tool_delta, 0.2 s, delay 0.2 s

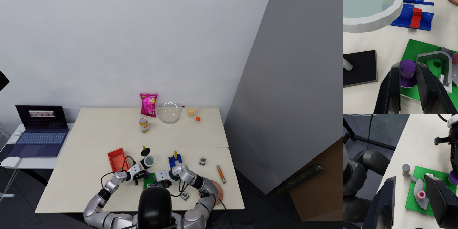R -63 932 303, -71 64 -29, -36 2 93, 35. L -140 1009 403, 80 49 34, 40 -2 -92, 17. Camera 1089, 1 76 65, 100 -2 0

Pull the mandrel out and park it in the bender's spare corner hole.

R500500500500500500501 L495500504500499500483
